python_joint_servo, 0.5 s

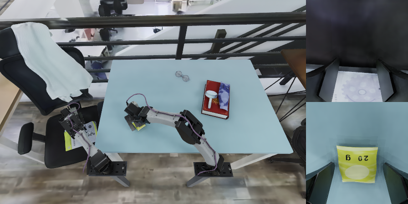R joints 60 131 102 -35 12 23, 275 137 19, 40 27 -88, 57 -82 0, 86. L joints 45 187 140 -15 11 19, 418 692 -290, 45 19 -87, 39 -92 0, 66. Camera -181 30 974, 55 1 -84, 1 -100 -1
right.servo_j([1.047, 2.287, 1.789, -0.616, 0.214, 0.395])
right.gripper.move(0.086)
left.servo_j([0.783, 3.272, 2.451, -0.270, 0.185, 0.339])
left.gripper.move(0.066)

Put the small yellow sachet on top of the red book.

right.servo_j([1.047, 2.277, 1.783, -0.613, 0.214, 0.395])
right.gripper.move(0.087)
left.servo_j([0.783, 3.272, 2.449, -0.269, 0.185, 0.339])
left.gripper.move(0.065)
